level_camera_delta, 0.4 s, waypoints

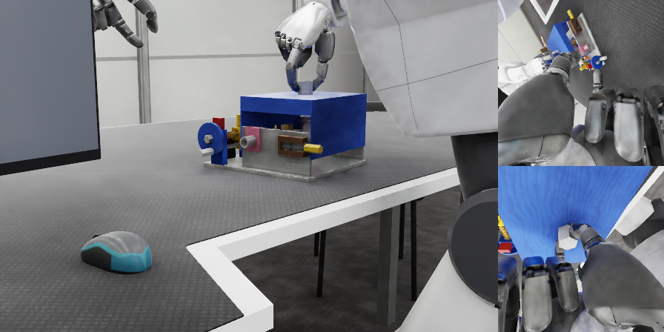R 113 88 1236, -1 100 0, 93 1 37, 25, tips -51 -80 195, -49 -113 196, -28 -79 94, -8 -80 88, 11 -86 81. L -169 -13 1006, 65 75 7, -64 49 59, 33, tips -50 78 191, -49 121 192, -26 85 90, -5 87 85, 13 92 75. Camera 251, 0 20 98, 100 0 0

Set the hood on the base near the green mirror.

R500507500500500500487t500500500i500500500m500500500 L500500500500500500503t500501500i500500500
